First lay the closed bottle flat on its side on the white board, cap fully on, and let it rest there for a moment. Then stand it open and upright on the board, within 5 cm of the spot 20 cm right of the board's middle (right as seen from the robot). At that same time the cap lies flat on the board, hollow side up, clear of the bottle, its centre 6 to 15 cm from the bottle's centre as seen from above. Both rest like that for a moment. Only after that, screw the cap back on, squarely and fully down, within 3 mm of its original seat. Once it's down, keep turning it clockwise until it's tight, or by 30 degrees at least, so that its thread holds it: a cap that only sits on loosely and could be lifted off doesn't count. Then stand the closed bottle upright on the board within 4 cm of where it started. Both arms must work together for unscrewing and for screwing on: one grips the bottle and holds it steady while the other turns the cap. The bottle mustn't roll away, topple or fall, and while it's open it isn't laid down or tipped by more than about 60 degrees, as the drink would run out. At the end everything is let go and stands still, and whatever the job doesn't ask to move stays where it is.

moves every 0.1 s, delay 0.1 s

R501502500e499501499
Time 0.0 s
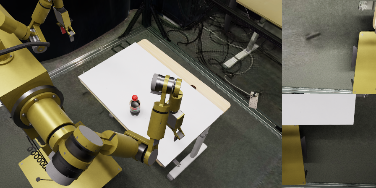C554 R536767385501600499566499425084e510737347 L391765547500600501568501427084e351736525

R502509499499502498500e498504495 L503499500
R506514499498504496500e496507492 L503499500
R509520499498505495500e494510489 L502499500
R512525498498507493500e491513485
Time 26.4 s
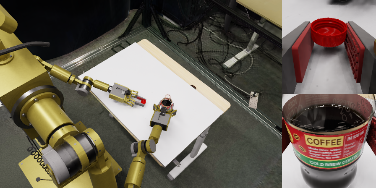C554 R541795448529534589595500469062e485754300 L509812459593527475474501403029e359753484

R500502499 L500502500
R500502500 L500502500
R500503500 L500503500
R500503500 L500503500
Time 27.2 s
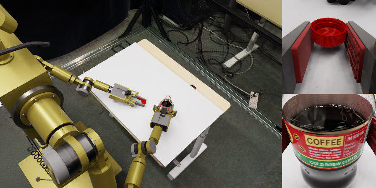C554 R542797448529534589595500469062e485754300 L510812459593526475474501403029e360753483

R500501500500500500521 L500501500500500500523
R500500499500500500521 L500500500500500500523
R500500499500500500517 L500500500500500500518
R500501500499500500505 L500501500500500500505
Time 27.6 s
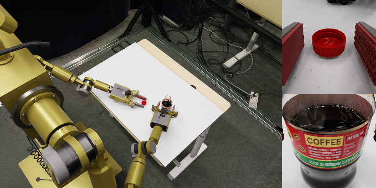C554 R542797448529534589595500469079e485754300 L510812460593526475474501403048e360752483

hold
hold
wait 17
R500501501500500500493 L500501499
R501501502500500500493 L500502500
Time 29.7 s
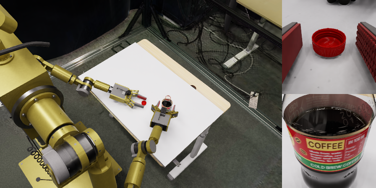C554 R542796448529534590595500469081e485754300 L510812460593526475474501403050e360752483

R501500501500500500460 L500501500500500500468
R500500501500500500460 L500500500500500500468
R500500500500500500460 L500496499500500499477
R500500500500500500460 L499499500500500500491
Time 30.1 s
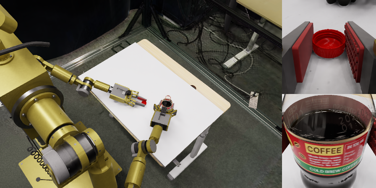C554 R542796449529533590595500469062e485754300 L510812459593526475474500403028e360752483

R500495500500500500460 L500494500500500500491
R500490500500500500460 L500489500500500500491
R500493500 L500493500
L500498500
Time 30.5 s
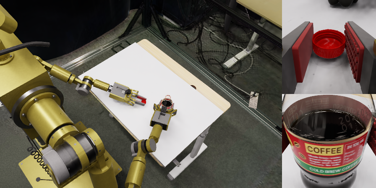C554 R542795449530534589595499469062e486754300 L510810460593527476475501403028e358753483

hold
hold
L500496498497499500490e498501498
L501486493489497499490e495503495
L501473487479495498490e492505492
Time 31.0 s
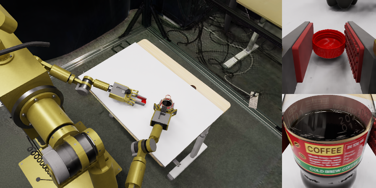C554 R542794449530534589595499469062e486754300 L510809459594525476476497403028e357754483

L500461483470493497490e487507488
L498450482461492496490e484509484
L495441485453491496490e481509481
L491434491447492496490e478510478
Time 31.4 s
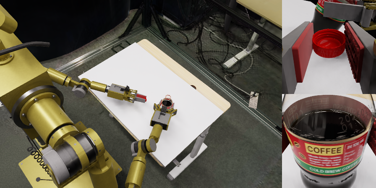C554 R542794449530534589595499469062e486754300 L510790453597509478485449415028e351757477

L486431498441493495490e476509476
L481430507439493494490e474508474
L476432515436495493490e473506473
L472436524437496491490e473504473
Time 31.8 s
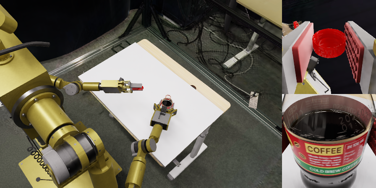C554 R542794449530534589595499469062e486754300 L503760453599485493485402487028e341761467

L469445531439497490490e474502474
L466452535441499489490e474501474
L466459537445499488490e476499476
L467469535451499488490e479498479
